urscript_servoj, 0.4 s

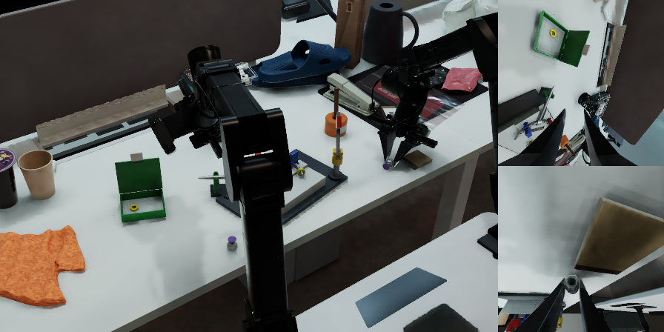R joints -6 111 73 -58 -20 66, 322 -273 16, -8 36 -93, -96 -27 -2, 20. L joints -20 100 92 -42 -12 -107, 459 180 194, 63 -2 -78, 77 5 63, 27. Camera -506 682 918, 67 -44 -60, -56 -83 0
servoj([-0.1007, 1.9348, 1.2738, -1.0094, -0.3552, 1.1579]) # right
rq_move(198) # right
servoj([-0.3450, 1.7396, 1.6019, -0.7348, -0.2057, -1.8618]) # left
rq_move(176) # left

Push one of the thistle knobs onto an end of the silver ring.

servoj([-0.0992, 1.9364, 1.2752, -1.0249, -0.3501, 1.1604]) # right
rq_move(229) # right
servoj([-0.1522, 1.8552, 1.6374, -0.7540, -0.0498, -2.4178]) # left
rq_move(177) # left
